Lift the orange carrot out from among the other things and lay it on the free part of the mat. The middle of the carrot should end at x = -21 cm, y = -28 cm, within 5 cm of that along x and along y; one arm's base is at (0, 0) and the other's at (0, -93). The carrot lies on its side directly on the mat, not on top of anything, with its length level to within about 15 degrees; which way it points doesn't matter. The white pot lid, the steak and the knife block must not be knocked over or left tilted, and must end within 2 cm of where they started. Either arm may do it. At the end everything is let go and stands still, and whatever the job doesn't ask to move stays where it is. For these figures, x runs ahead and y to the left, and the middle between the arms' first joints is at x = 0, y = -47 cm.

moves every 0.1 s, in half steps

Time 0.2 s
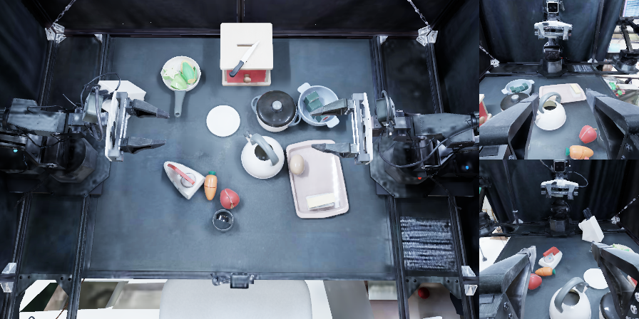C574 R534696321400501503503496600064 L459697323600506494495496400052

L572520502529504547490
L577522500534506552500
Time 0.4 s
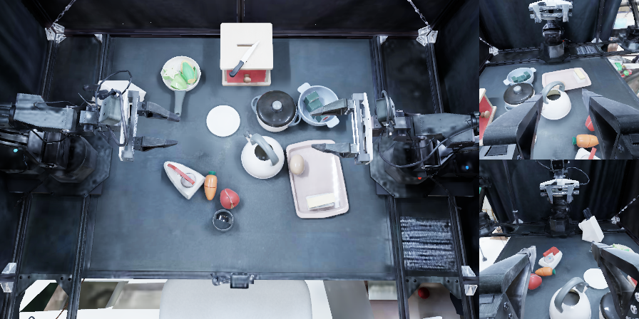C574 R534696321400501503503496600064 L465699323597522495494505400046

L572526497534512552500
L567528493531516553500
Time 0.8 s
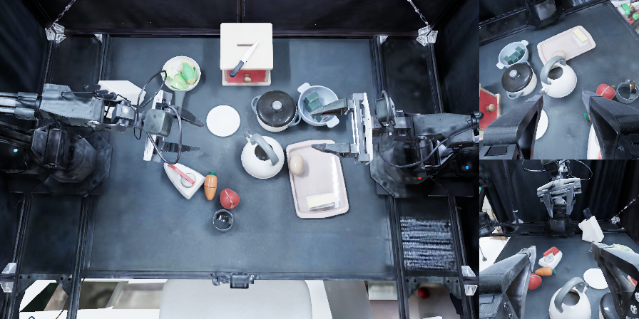C574 R534696321400501503503496600064 L476707322583556493478521405046

L549528485521526550500
L543528482519530549500
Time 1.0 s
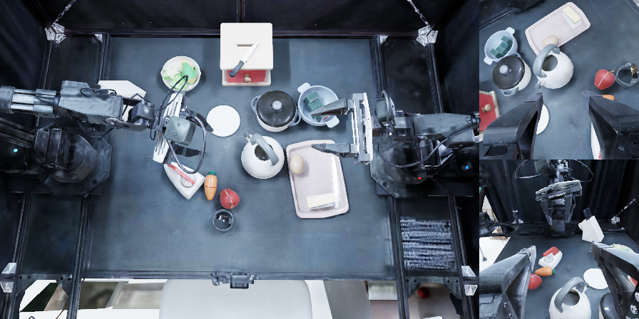C574 R534696321400501503503496600064 L480712320571570491466523409046

L536528483518532548500
L532524483516534547500
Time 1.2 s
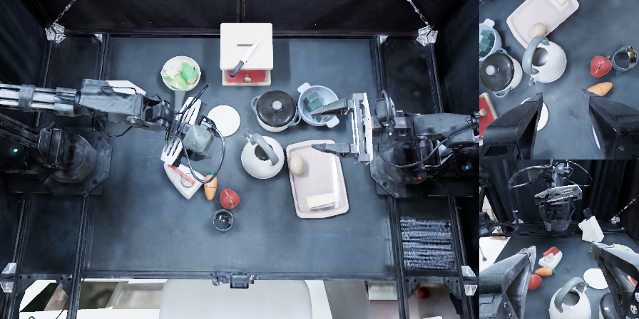C574 R534696321400501503503496600064 L483716318557581489452522415046

L524524481512536545500
L521524482511538544500
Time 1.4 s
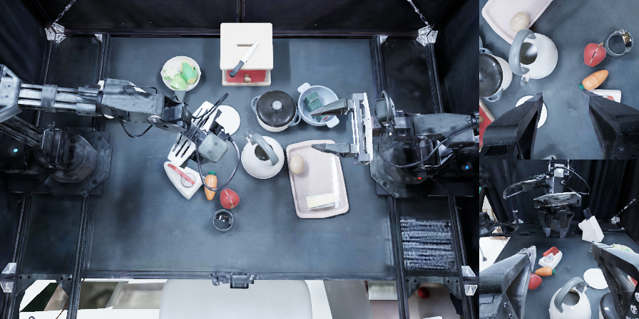C574 R534696321400501503503496600064 L485720317542590487440517422046

L516522479506540544500
L509520478503542542500
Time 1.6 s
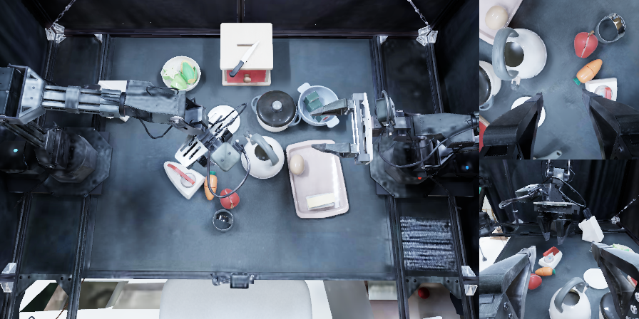C574 R534696321400501503503496600064 L486725315526596485428509431046

L504518480499542540500
L502518479496544541500
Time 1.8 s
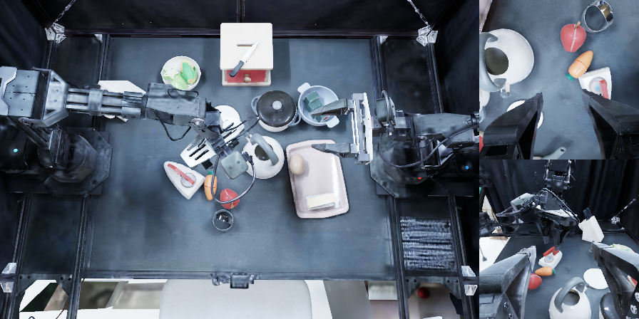C574 R534696321400501503503496600064 L486728314509598483419498442046

L498520478493546539500
L495522479490546540500
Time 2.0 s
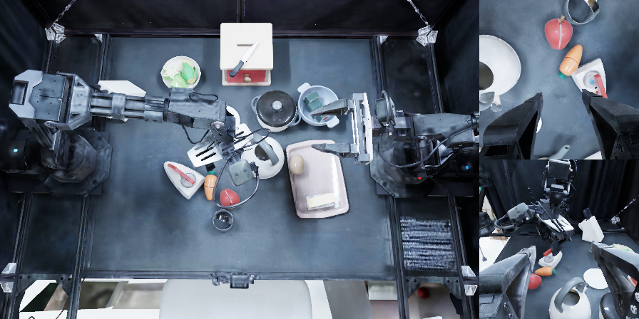C574 R534696321400501503503496600064 L486733312492598482413484454046

L491538479488542535500
L487552477486540531500
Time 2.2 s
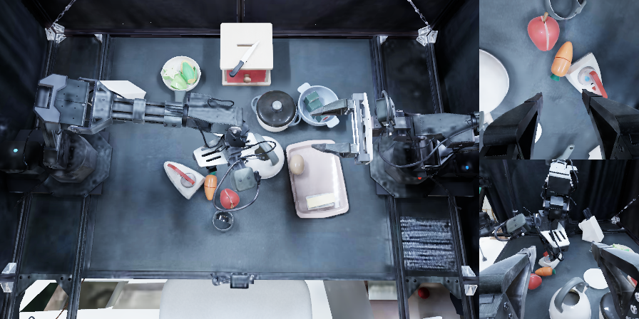C574 R534696321400501503503496600064 L484739311477595481410472466046

L488554480489526517500
L490552481492514507500
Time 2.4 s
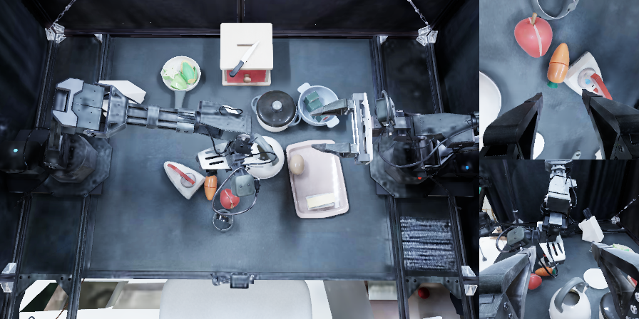C574 R534696321400501503503496600064 L483745309470593480410465474046

L491538486496504498500
L490530490
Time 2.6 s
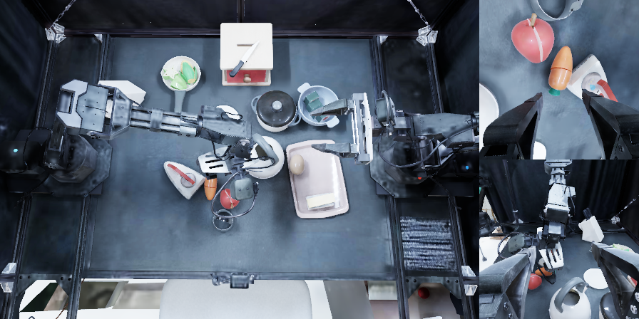C574 R534696321400501503503496600064 L483750309469593480410464474046

L493510492
L496494495
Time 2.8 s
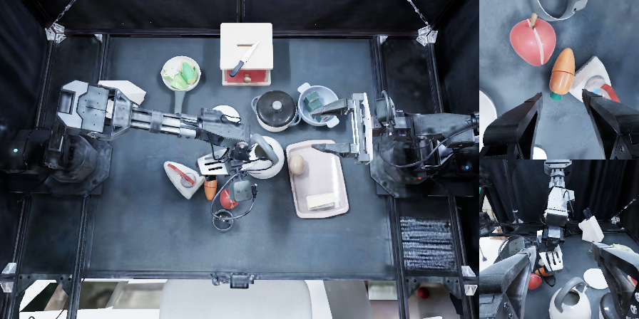C574 R534696321400501503503496600064 L482753308469593480410465474046

L497486496
L500484496
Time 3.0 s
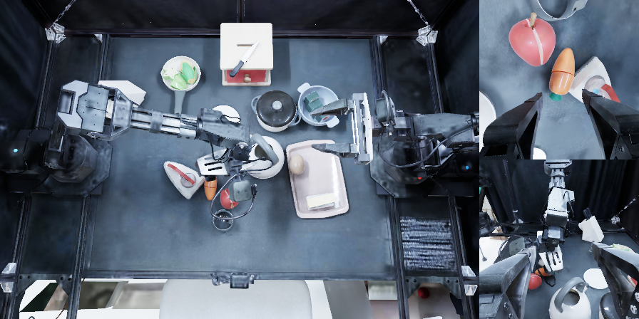C574 R534696321400501503503496600064 L482753308469593480410465474046

L500482496
L499480497
L502482496
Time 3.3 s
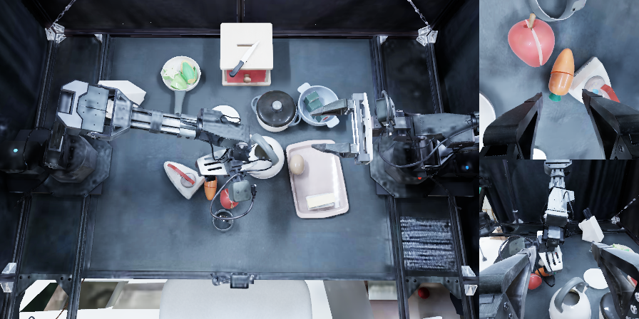C574 R534696321400501503503496600064 L482753308469593480410464475046

L501482498
L501486498
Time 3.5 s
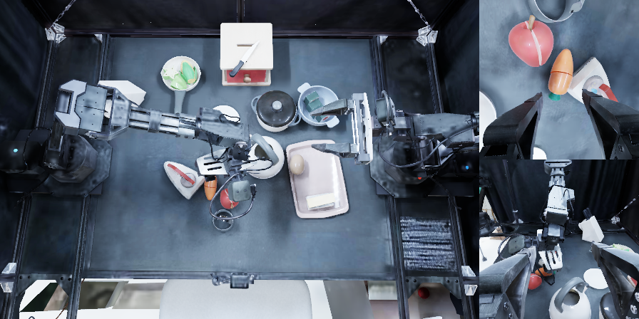C574 R534696321400501503503496600064 L482752308470593479410465475046

L500492500
hold
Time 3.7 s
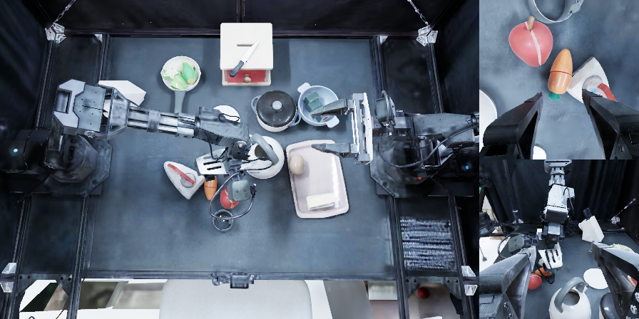C574 R534696321400501503503496600064 L482751308470593479409466475046

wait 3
L499504497
L497512496498500499500
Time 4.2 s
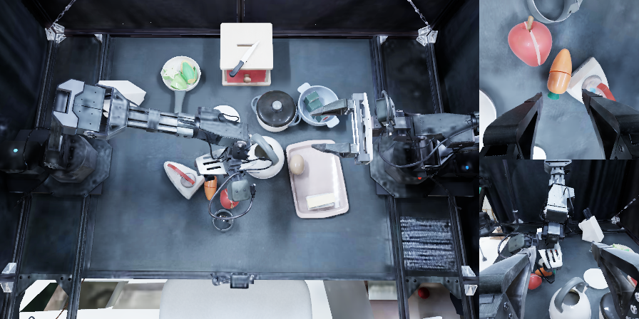C574 R534696321400501503503496600064 L482751308470593479409465475046

L498512495
L498514495498498499500
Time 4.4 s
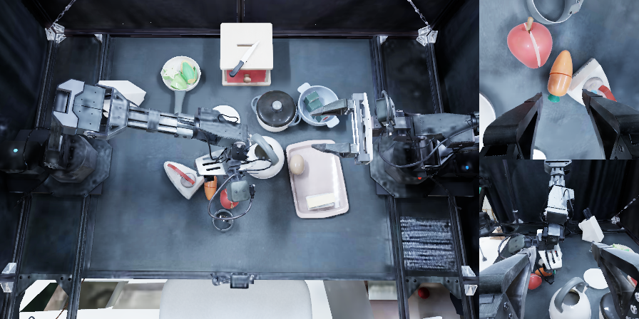C574 R534696321400501503503496600064 L481752307471593478409466475046

L497514494498498499500
L498514495
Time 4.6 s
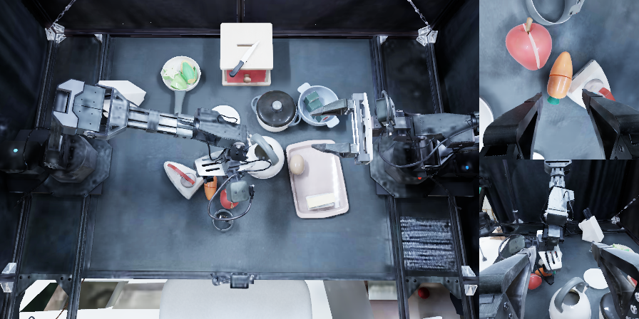C574 R534696321400501503503496600064 L481753307471593478410466475046

L498514495498498499500
L498516492496498498500
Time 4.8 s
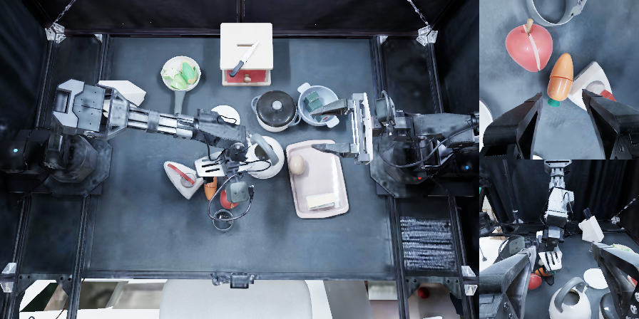C574 R534696321400501503503496600064 L481754307471593477410466475046

L498514495
L498514495
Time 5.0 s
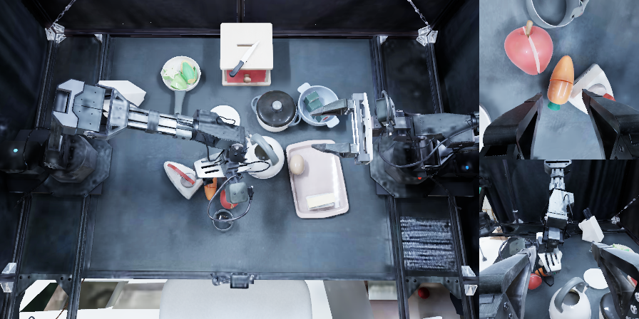C574 R534696321400501503503496600064 L481756306472593476409466474046

L496516495498498499500
L497514496
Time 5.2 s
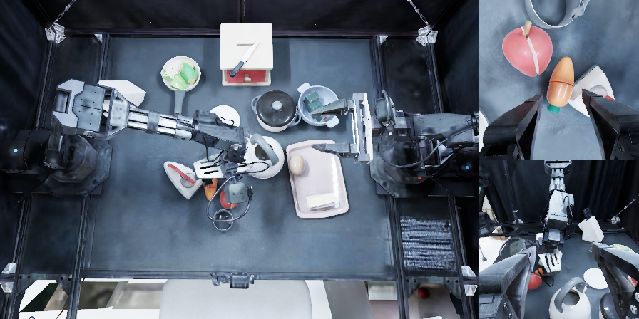C574 R534696321400501503503496600064 L480757306472593476410466474046

L498514495
L497516496
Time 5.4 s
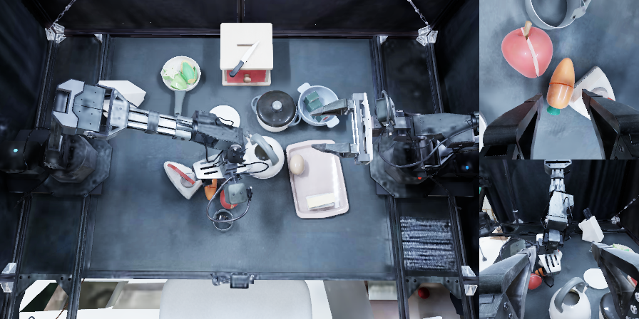C574 R534696321400501503503496600064 L480758306472593475410466474046

L496516495
L496516495
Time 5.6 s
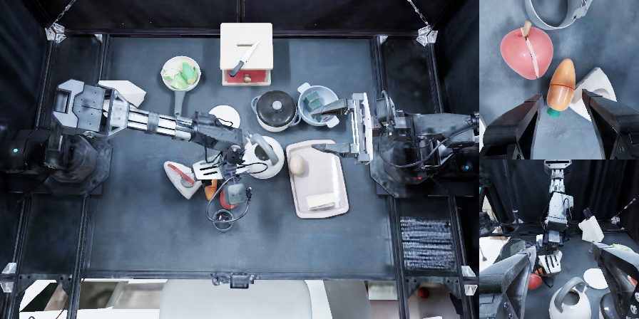C574 R534696321400501503503496600064 L480759305473593475410466474046

L496520495
L496518495
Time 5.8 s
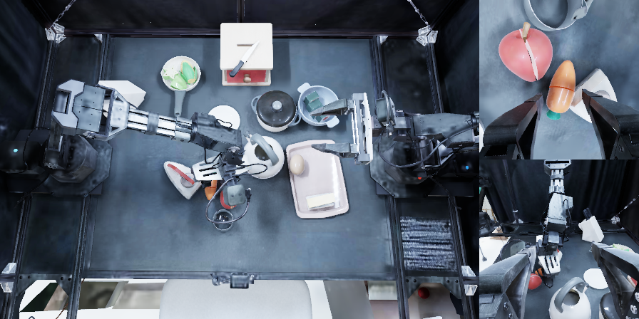C574 R534696321400501503503496600064 L479759305473593475409467474046

L496520495
L496522495
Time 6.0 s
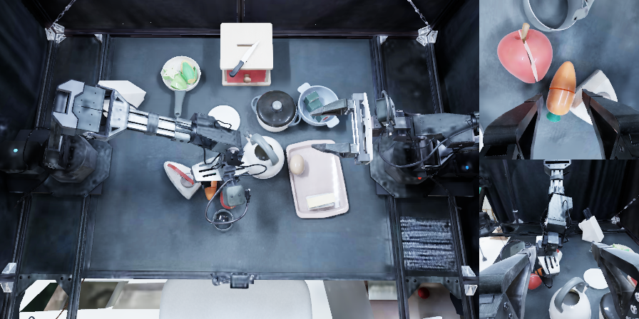C574 R534696321400501503503496600064 L479760305473593475409467474046

L494522494
L494526494
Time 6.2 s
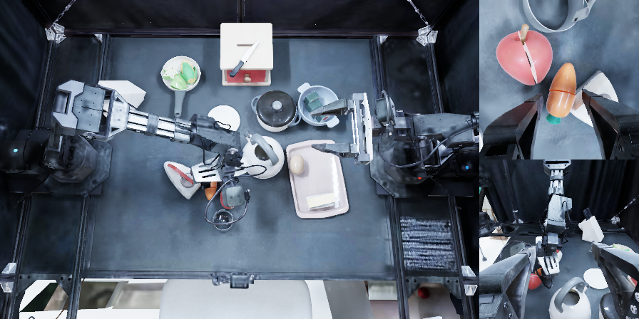C574 R534696321400501503503496600064 L479761304474593475409467474046

L494528494
L493526496
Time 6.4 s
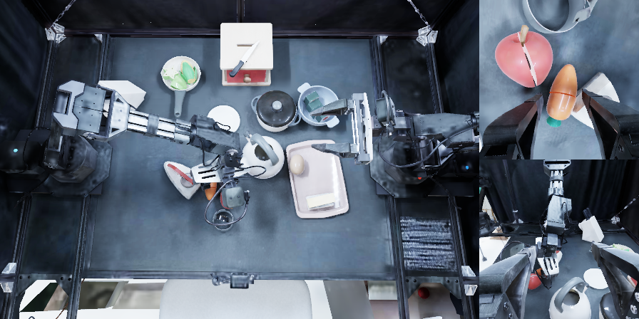C574 R534696321400501503503496600064 L479762304474593475409468474046

L495520497
L494516499
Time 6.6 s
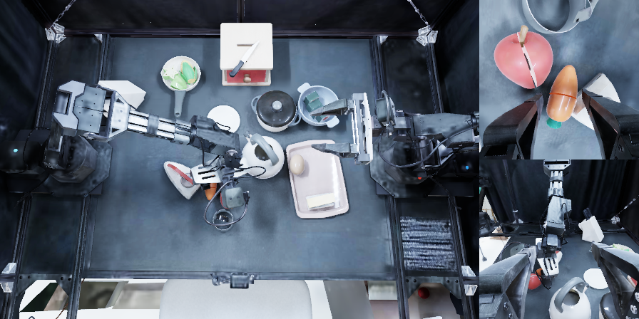C574 R534696321400501503503496600064 L479762304474593475409468474046

L496514498
L496516498
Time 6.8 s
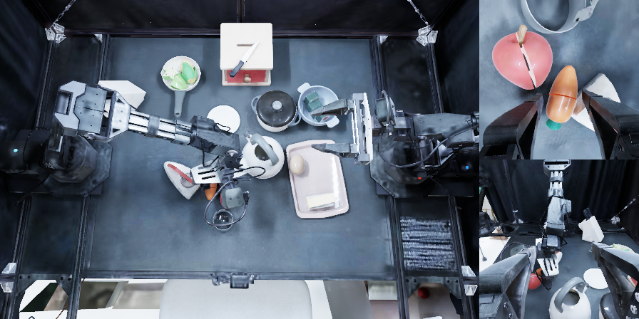C574 R534696321400501503503496600064 L478763304473593475409467474046

L496512498
L498506499
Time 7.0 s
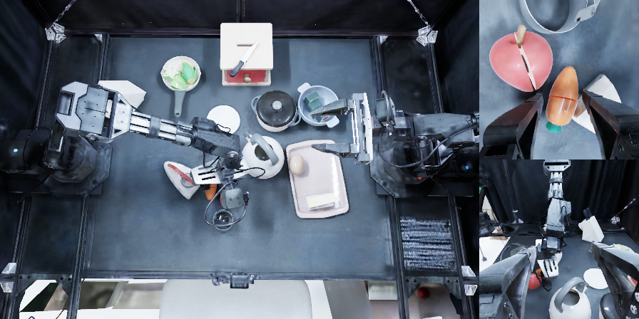C574 R534696321400501503503496600064 L478764304473593475409466474046

hold
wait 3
L500502500500500500494
